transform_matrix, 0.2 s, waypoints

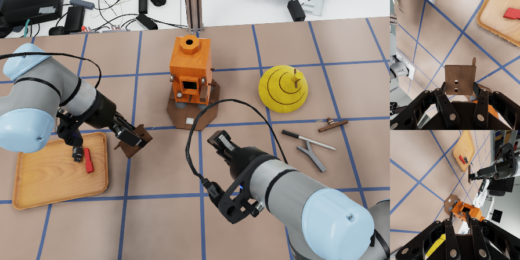R 371 -47 270, 61 41 -68, 46 51 73, 36. L 439 161 185, -12 -46 -88, 74 54 -39, 72. Camera 166 -19 798, 42 4 -91, -3 -100 -5
right matrix: -0.640 0.463 0.613 0.371 0.759 0.509 0.407 -0.047 -0.123 0.726 -0.677 0.270; gripper: 0.036
left matrix: -0.657 0.744 -0.123 0.439 0.702 0.543 -0.461 0.161 -0.276 -0.389 -0.879 0.185; gripper: 0.072

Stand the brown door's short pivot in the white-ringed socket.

right matrix: -0.662 0.425 0.617 0.375 0.740 0.500 0.450 -0.021 -0.118 0.755 -0.645 0.270
left matrix: -0.710 0.691 -0.132 0.440 0.657 0.584 -0.477 0.142 -0.253 -0.425 -0.869 0.190; gripper: 0.032
